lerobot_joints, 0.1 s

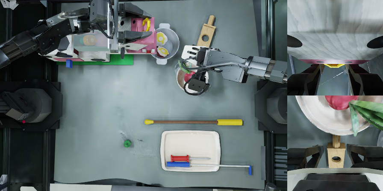R joints -23 8 28 -19 54 -83, 188 -171 54, 24 -9 -97, 31 95 -1, 45. L joints 44 1 30 -112 48 126, 224 22 269, -1 -100 -9, 100 -1 -1, 39. Camera 9 3 859, 3 5 -100, 0 -100 -5
{"right_j1.pos": -22.6, "right_j2.pos": 8.1, "right_j3.pos": 28.0, "right_j4.pos": -18.7, "right_j5.pos": 54.1, "right_j6.pos": -82.8, "right_grip.pos": 72, "left_j1.pos": 44.2, "left_j2.pos": 1.5, "left_j3.pos": 30.0, "left_j4.pos": -112.0, "left_j5.pos": 47.9, "left_j6.pos": 125.9, "left_grip.pos": 64}

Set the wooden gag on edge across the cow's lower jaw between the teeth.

{"right_j1.pos": -23.3, "right_j2.pos": 8.9, "right_j3.pos": 28.5, "right_j4.pos": -19.1, "right_j5.pos": 52.3, "right_j6.pos": -82.6, "right_grip.pos": 73, "left_j1.pos": 44.2, "left_j2.pos": 1.5, "left_j3.pos": 30.0, "left_j4.pos": -112.0, "left_j5.pos": 47.9, "left_j6.pos": 125.9, "left_grip.pos": 54}
